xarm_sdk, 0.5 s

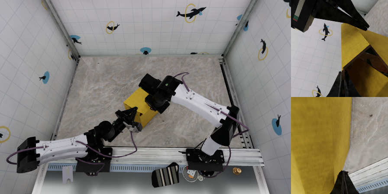R 195 -25 222, 16 18 -97, -64 -73 -24, 0. L 177 66 232, 76 -65 0, -22 -26 -94, 2. Camera -165 -14 946, 50 4 -87, 2 -100 -3
right.set_servo_cartesian([195.0, -25.4, 221.6, -166.0, 0.1, -41.1])
right.set_gripper_position(0)
left.set_servo_cartesian([176.7, 65.9, 232.2, -90.2, -19.9, -130.6])
left.set_gripper_position(22)

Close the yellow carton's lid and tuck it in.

right.set_servo_cartesian([202.6, -15.9, 226.9, -163.0, 0.2, -41.1])
left.set_servo_cartesian([176.0, 64.9, 230.4, -90.4, -20.2, -130.9])
left.set_gripper_position(0)
